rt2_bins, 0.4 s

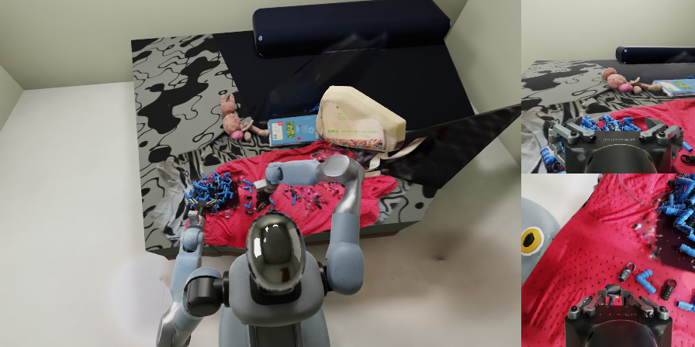R 462 20 62, -12 31 -94, 93 37 0, 24. L 545 271 157, 95 -15 -26, -16 -99 1, 103. Camera -170 37 1365, 55 -3 -84, -9 -100 -2

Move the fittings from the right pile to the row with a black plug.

0 118 157 120 128 128 134 255 128 128 128 128 128 128 0
